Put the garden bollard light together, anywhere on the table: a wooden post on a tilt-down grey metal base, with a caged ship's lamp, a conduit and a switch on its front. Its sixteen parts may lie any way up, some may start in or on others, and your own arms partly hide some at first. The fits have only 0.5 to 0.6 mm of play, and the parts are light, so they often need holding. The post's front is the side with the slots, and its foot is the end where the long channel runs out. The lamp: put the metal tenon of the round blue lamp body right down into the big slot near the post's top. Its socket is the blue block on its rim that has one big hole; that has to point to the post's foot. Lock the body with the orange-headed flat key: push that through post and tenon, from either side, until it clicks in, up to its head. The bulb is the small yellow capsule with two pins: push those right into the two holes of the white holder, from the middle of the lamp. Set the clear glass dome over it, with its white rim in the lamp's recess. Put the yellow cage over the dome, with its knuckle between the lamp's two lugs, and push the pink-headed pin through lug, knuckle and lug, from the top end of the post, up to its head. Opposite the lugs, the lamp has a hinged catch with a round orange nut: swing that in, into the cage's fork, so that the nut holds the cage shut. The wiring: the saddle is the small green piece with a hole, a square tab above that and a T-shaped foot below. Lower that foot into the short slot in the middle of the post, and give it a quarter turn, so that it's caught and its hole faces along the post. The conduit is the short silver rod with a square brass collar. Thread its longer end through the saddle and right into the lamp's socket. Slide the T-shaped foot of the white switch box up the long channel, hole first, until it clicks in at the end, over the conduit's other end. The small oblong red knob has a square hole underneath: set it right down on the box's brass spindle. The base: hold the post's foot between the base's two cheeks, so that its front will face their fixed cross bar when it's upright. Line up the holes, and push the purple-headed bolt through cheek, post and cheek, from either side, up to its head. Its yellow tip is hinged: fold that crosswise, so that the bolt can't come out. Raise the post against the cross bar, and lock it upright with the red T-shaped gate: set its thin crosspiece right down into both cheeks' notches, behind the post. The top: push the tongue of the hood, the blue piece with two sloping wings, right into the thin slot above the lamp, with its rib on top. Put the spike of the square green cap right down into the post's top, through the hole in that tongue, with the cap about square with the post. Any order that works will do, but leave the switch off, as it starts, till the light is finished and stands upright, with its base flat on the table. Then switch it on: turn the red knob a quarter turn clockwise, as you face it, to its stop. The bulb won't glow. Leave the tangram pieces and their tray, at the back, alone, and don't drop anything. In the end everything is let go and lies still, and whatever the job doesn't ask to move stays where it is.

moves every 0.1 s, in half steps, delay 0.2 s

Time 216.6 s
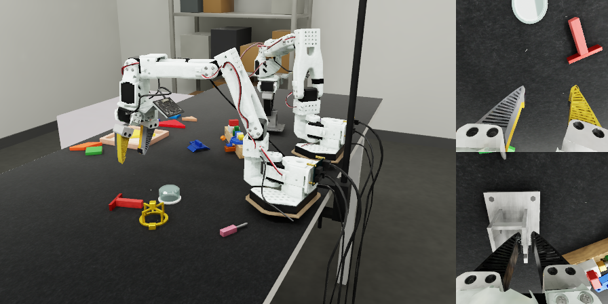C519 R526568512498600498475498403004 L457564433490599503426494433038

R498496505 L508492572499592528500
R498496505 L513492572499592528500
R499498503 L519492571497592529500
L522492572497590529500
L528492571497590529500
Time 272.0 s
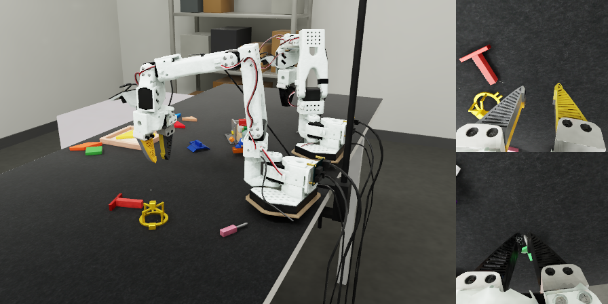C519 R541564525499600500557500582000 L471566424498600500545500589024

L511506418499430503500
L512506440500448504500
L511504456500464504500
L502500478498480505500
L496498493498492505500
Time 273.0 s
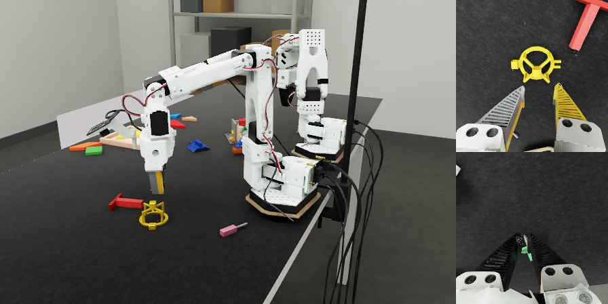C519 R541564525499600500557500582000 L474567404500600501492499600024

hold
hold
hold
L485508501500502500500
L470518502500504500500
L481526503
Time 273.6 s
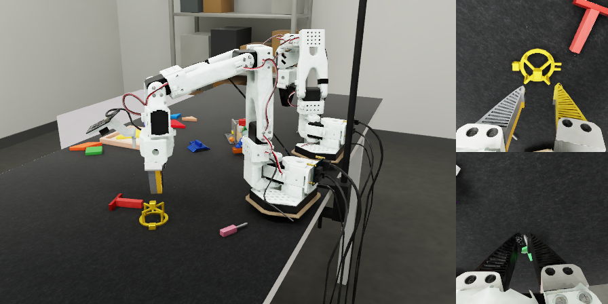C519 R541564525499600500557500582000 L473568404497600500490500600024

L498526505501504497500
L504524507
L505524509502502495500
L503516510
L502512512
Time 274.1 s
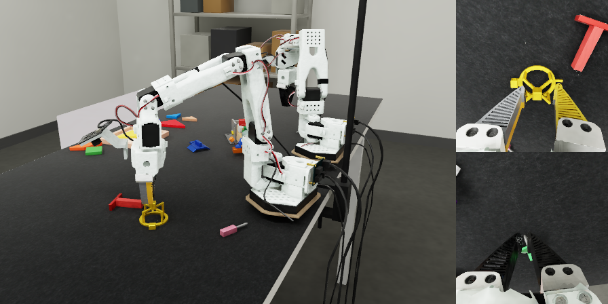C519 R541564525499600500557500582000 L470573404496600500491500600024

L502506508
L505506504
L502504504
L502504504
L502504504
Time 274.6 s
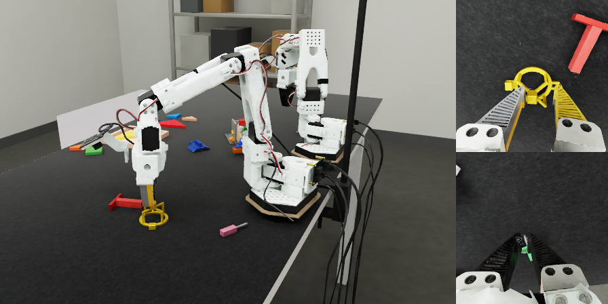C519 R541564525499600500557500582000 L470574405497600500491500600024

L502504504
L501504502
hold
hold
hold
hold
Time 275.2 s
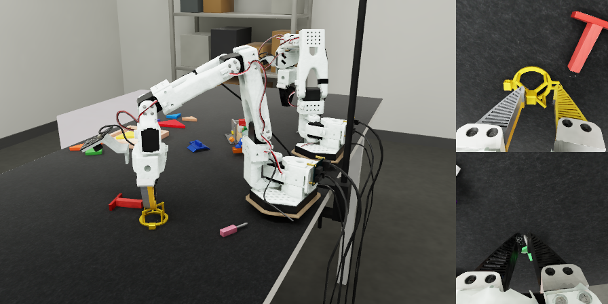C519 R541564525499600500557500582000 L470574406498600500491500600024

L500500500500500500476
L500500500500500500476
L500500500500500500487
L500500500500502500492
L500500500500500500492
L500500500500500500492
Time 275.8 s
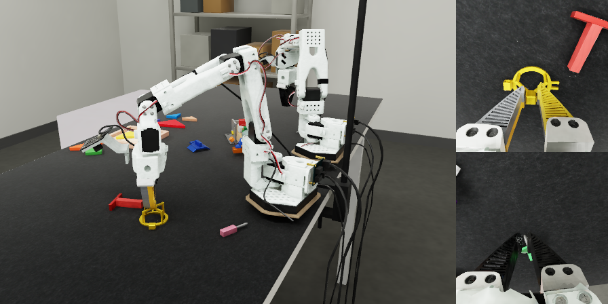C519 R541564525499600500557500582000 L470574406498600500492500600009

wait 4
L493480513500492500492
L487460527500486500492
L483456558501470502492
L484460587502454499492
L495468599503454496492
L504472599502452495492
L519478598501450493492
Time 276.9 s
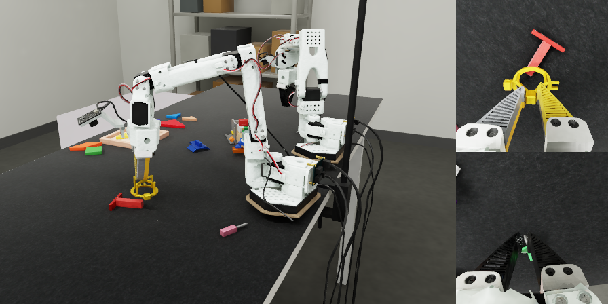C519 R541564525499600500557500582000 L464567420493600500464497593009

L526480597500450496492
L541484592498452492492
L549486590498452492492
L561486583499450494492
L569488577499450494492
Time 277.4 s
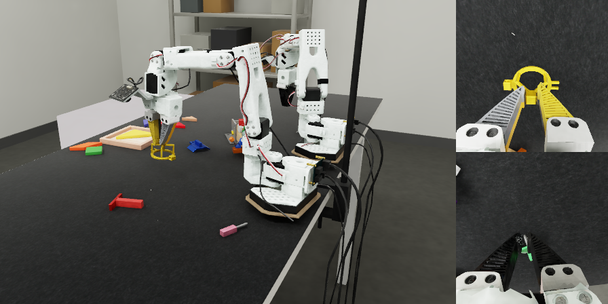C519 R541564525499600500557500582000 L468561447493600503424493564009

L581490569497452495492
L588492560497452495492
L596490550497452495492
L600490541497450495492
L600492527495456496492
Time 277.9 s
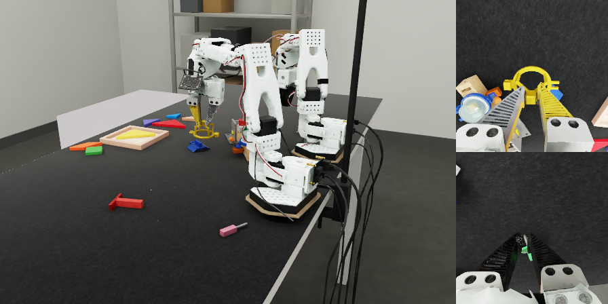C519 R541564525499600500557500582000 L490559470495600507401494514009

L594496516493460495492
L562506506494474497492
L533516499495488498492
L512512494495492498492
L505504493
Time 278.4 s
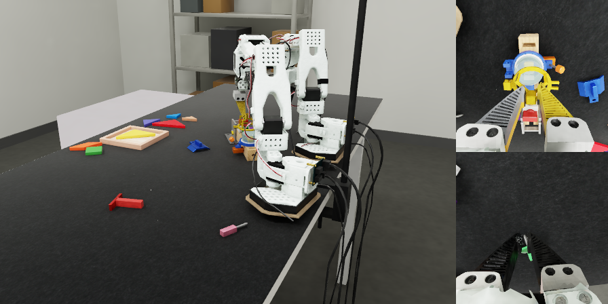C519 R541564525499600500557500582000 L509559476498600506401499485009

hold
hold
L496498497503500501492
L491496500504502500492
L492496502
L496498502
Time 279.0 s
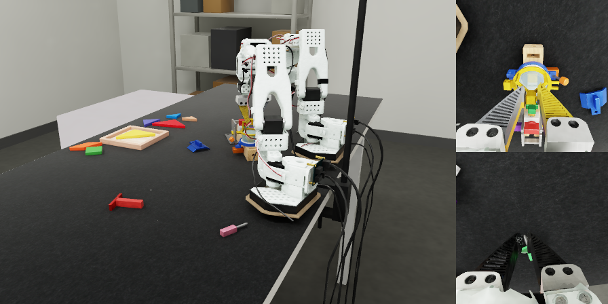C519 R541564525499600500557500582000 L510561475499600502401499483009

L496498502
L496498502
L496498500
L496498502
L498502501
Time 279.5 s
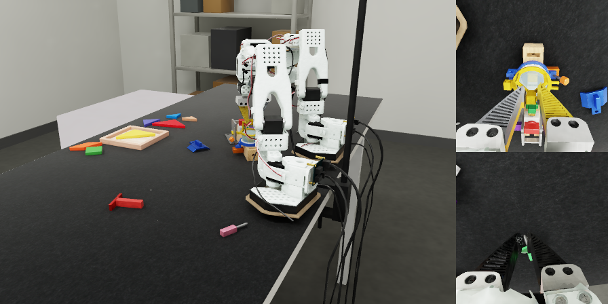C519 R541564525499600500557500582000 L510561475498600503401499483009

L498504501
L497508499
L499510498498500501492
L499512498
L497514499
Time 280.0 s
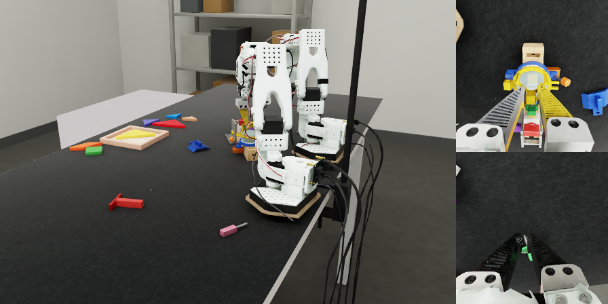C519 R541564525499600500557500582000 L510563475498600504401499483009

L497514499
L499512498
L499508498497500499492
L498508496
L498506496
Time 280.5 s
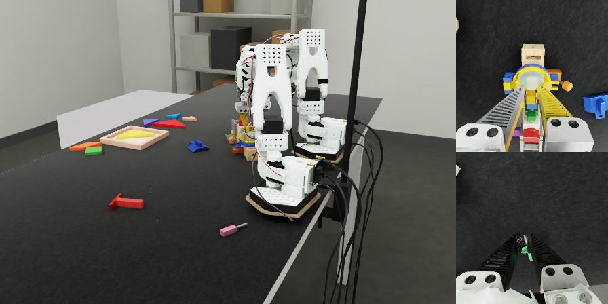C519 R541564525499600500557500582000 L510565475498600504401499483009

L498506496
L498504496
L498502496
L499504498
L499504498
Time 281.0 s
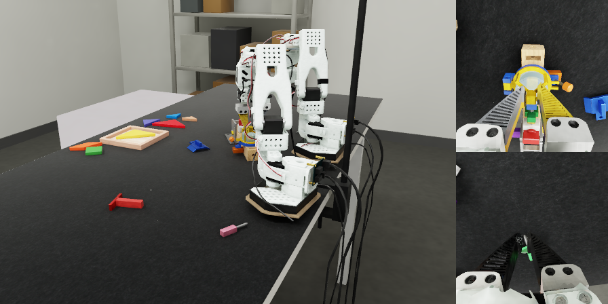C519 R541564525499600500557500582000 L510565475498600504401499483009

hold
L498502496
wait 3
L504500500500500500514
L507496501500498500508
L508496503503498501505
L508494507
L505494506
L503494505
L505494504
L505494504
L505494504
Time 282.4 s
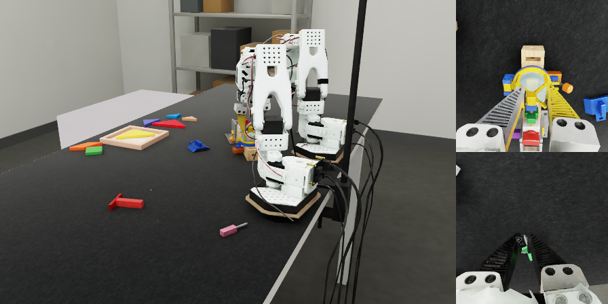C519 R541564525499600500557500582000 L510566475498600504401499483017

L504496503
hold
hold
hold
hold
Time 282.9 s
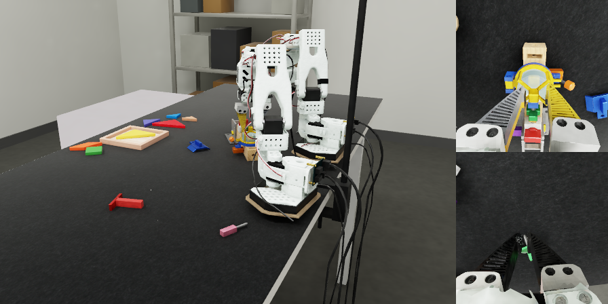C519 R541564525499600500557500582000 L510565476498600505401499483017

L494482497500508500500
L487468496498516501500
L478474498494544501483
L471486504495570503483
L470500500492578502492
L470504500491580500500
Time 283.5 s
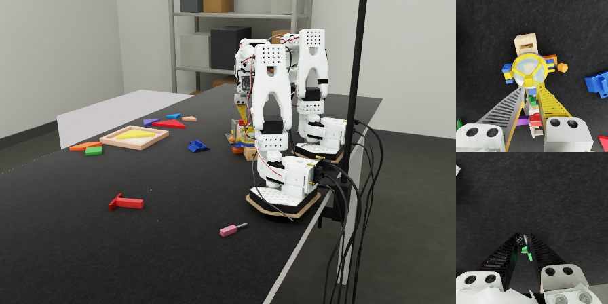C519 R541564525499600500557500582000 L508560478497600508401496515000

L471510501492580502500
L471514501495580503500
L474524498494580501500
L474532498493580499500
L477534494495572498500
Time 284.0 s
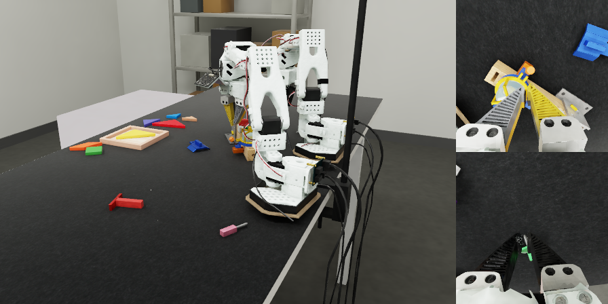C519 R541564525499600500557500582000 L501563479498600503441496581000

L478532498500562500500
L486532498500536500500
L493534499500514500500
L495522498500506500500
L496508500
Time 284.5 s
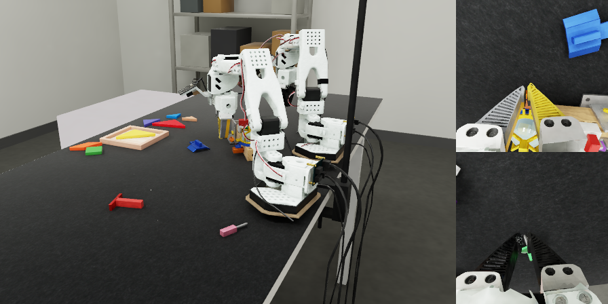C519 R541564525499600500557500582000 L498571478499600499483500598000

L493502504
L494504501
L494502501
L495500503
L497500504
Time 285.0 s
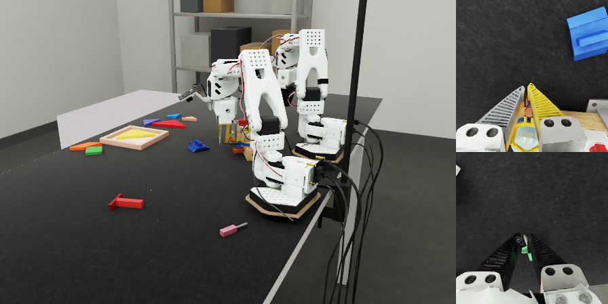C519 R541564525499600500557500582000 L498572477499600498483502599000

hold
hold
hold
hold
L509496504503500501500
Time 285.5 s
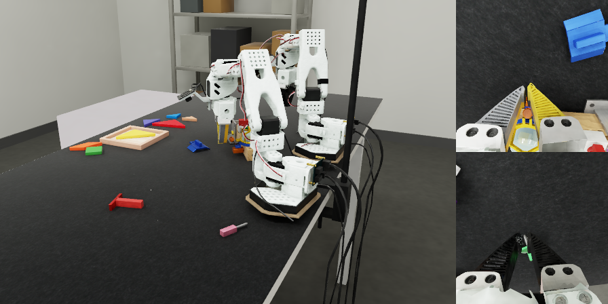C519 R541564525499600500557500582000 L498572478499600499483501599000

L518494509505498502500
L514494506
L513490502
L512486501500498500500
L513486502
L515488499
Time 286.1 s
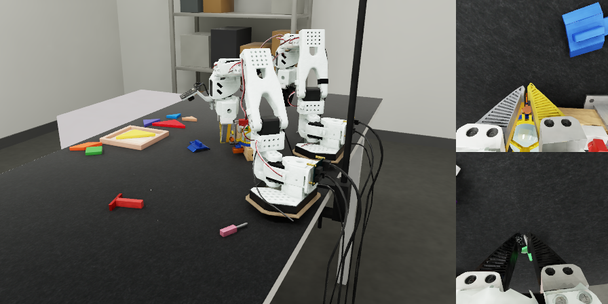C519 R541564525499600500557500582000 L499571478498600501484499599000

L517490498496500500500
L518494495495500498500
L518496495495500498500
L520494494495500498500
L514494493495498498500
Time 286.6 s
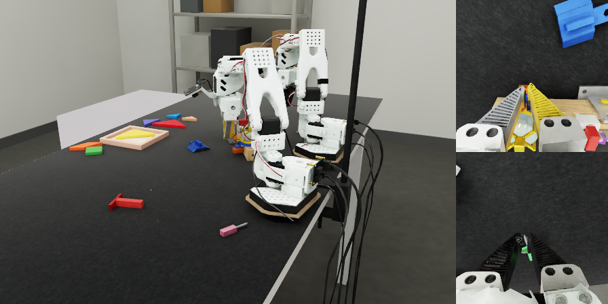C519 R541564525499600500557500582000 L501570480497600504484496599000

L509496491495498498500
L509496491493500499500
L506498490493498499500
L507498492495498498500
L506498490493500499500
L505498493
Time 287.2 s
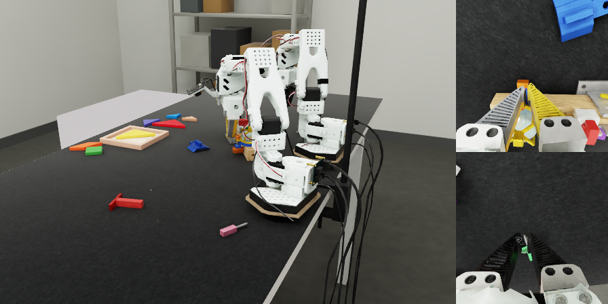C519 R541564525499600500557500582000 L502570480497600504484495599000

L504498495
L503500496
hold
hold
hold
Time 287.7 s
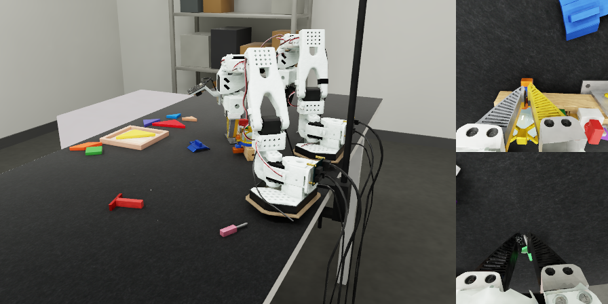C519 R541564525499600500557500582000 L503569480498600502484497599000

L478488493500488500500
L455476487500476500500
L426484466497448499525
L410498443495424498525
L413506424488416495519
L421508417488416495505
L429506411488414495500
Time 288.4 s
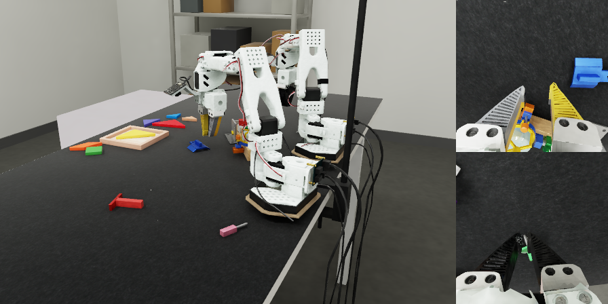C519 R541564525499600500557500582000 L489567471500600497446502584021

L437506404488412495500
L449508398487410493500
L458506393489410492500
L472506390489408492500
L482506388489404492500
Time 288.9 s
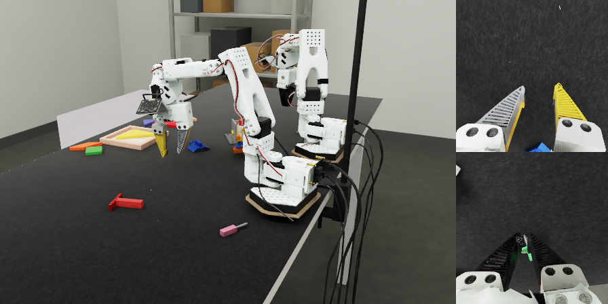C519 R541564525499600500557500582000 L471569443513599491401514510024

L498508388487404489500
L512508388488404486500
L526508394488404486500
L534508401488402486500
L546506411489404483500
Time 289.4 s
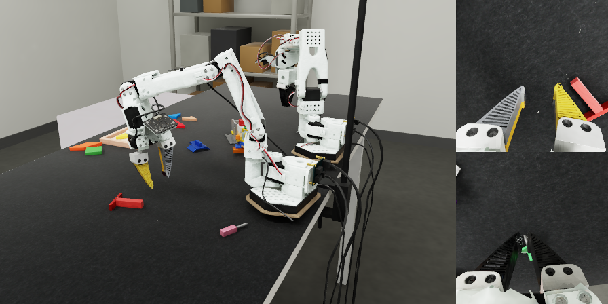C519 R541564525499600500557500582000 L471571414529596500433520429024

L555506415491404482500
L563508427491404482500
L569508437492404480500
L566510450493410481500
L565512460493418483500
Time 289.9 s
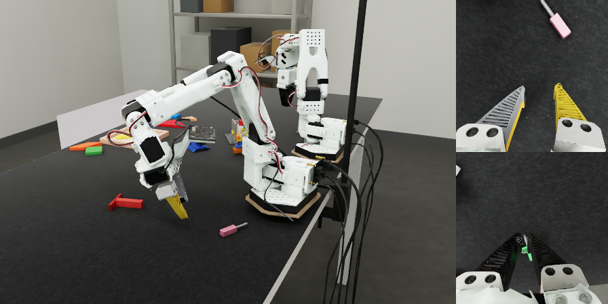C519 R541564525499600500557500582000 L484573394536591519509517402024

L550512474497438486500
L535510482497454490500
L517508489498476496500
L506508495498492501500
L502506495
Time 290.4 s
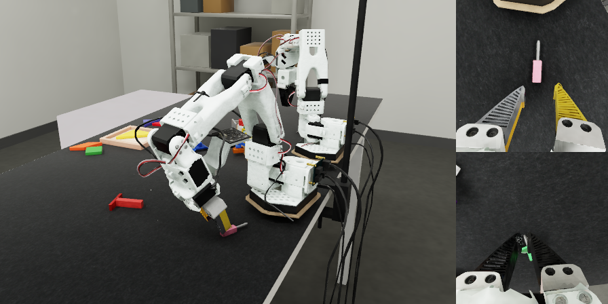C519 R541564525499600500557500582000 L498574387532587536562509422024

L500506496
L499506494
L500506496
L501504497
hold
hold
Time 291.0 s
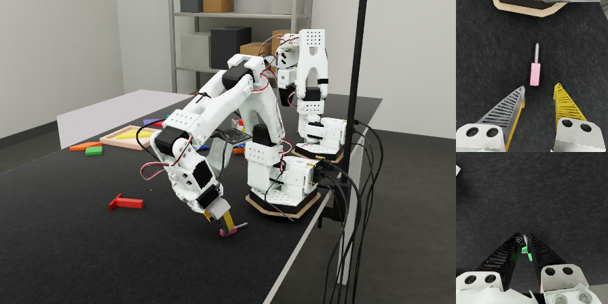C519 R541564525499600500557500582000 L499574387532587538564509423024

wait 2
L505502509498502501500
L511500521496504502500
L508506516496504505500
L506518511498502501500
L505518504499502503500
